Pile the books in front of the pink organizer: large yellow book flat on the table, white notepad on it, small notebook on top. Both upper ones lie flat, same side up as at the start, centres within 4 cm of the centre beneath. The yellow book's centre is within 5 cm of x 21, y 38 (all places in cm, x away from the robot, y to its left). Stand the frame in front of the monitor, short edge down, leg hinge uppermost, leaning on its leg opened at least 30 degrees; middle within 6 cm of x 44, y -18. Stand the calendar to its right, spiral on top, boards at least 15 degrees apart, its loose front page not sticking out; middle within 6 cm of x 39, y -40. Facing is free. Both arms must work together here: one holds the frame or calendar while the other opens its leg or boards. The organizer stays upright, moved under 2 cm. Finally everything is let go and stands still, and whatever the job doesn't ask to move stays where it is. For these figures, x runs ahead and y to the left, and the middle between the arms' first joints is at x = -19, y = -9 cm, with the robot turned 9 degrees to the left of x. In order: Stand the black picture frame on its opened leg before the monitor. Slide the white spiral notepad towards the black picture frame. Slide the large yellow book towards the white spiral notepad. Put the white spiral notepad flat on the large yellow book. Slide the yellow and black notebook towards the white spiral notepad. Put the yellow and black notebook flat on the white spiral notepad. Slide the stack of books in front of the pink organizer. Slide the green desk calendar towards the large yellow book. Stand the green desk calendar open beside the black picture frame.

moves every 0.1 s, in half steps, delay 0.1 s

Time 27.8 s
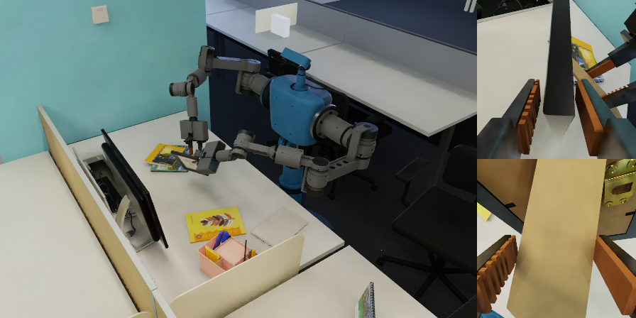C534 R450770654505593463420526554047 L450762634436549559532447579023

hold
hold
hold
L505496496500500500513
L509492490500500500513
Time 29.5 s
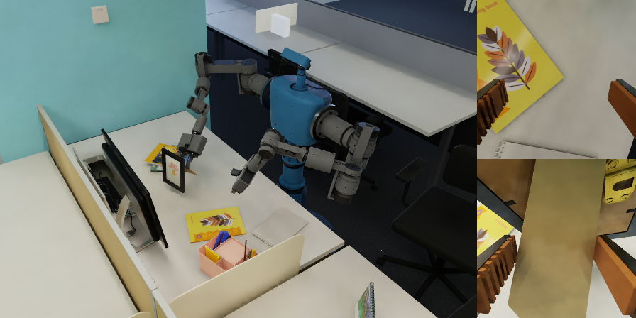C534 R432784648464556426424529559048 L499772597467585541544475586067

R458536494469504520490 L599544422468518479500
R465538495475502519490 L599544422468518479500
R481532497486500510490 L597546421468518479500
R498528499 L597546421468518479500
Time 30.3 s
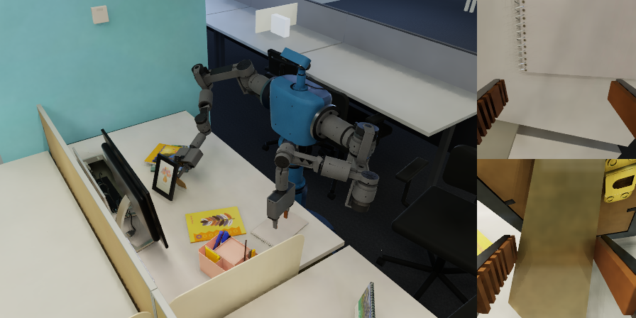C534 R423795647455533417422531555048 L542791562505600499563498577067

L555524455483508486500
L514506490
hold
hold
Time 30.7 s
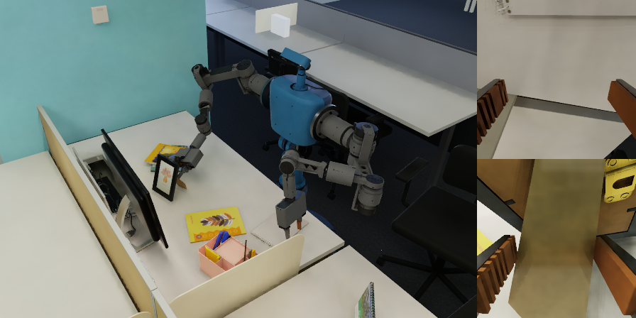C534 R424795647455533417422531554048 L552796555513598488568500574067

R502498501
hold
R499500502499502502520
R500500500499502502520
R509494516500500500511
R518488531
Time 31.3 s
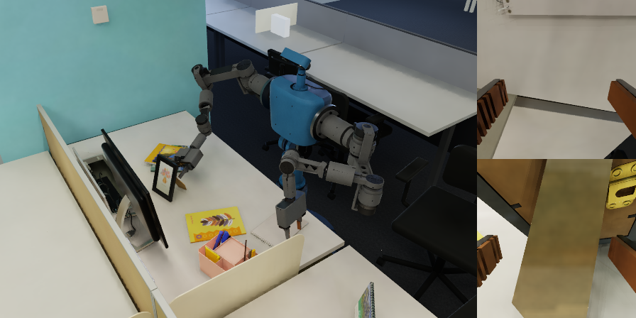C534 R424795647455533417422531554068 L552796555513598488568500574067

R524482547
R529478558
R514488536
R499498512
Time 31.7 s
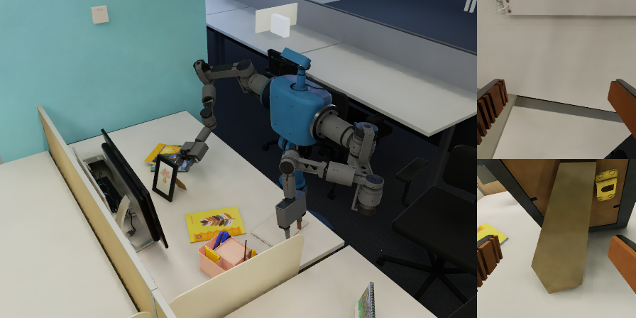C534 R430791656455533417422532554068 L552796555513598488568500574067

hold
hold
L496530502
L495562504
L496570507
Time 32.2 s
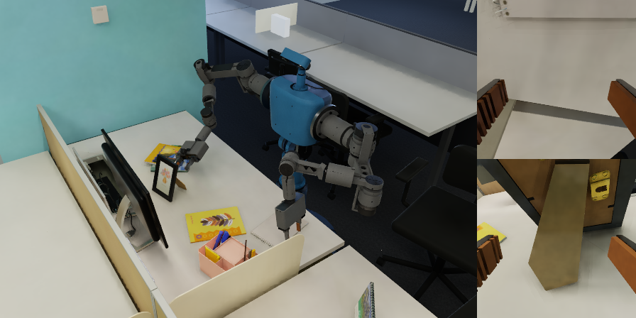C534 R429791657455533417422531555068 L552800555513598488568500573067

L494570506
L498540503
L502508501
L500500500
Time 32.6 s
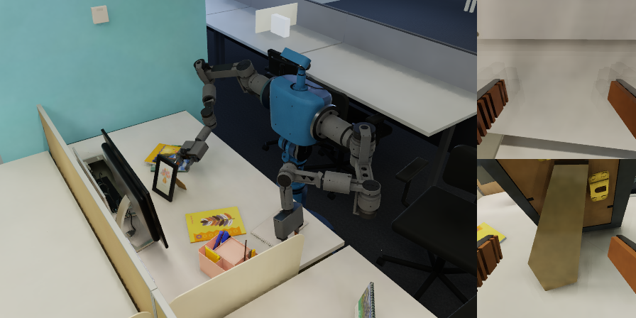C534 R429791657455533417422531555068 L551811556513598488568500573067

hold
L499512502
L496526502
L496516502
hold
